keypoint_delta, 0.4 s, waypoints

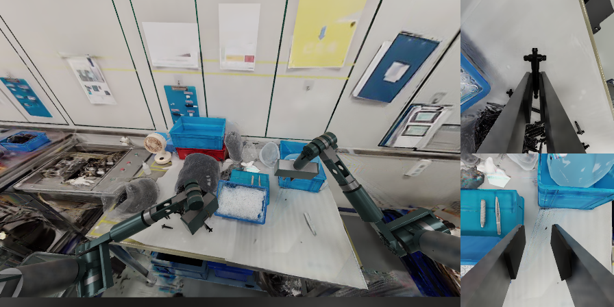R 266 557 498, 7 90 42, 99 0 -17, 29. L -114 692 339, 7 100 1, -64 5 -77, 7. Base. Camera 755, -1 63 77, 100 1 0

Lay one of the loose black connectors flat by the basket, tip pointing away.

R500500500495500501504500499 L601505481509499515513497486 B500500500
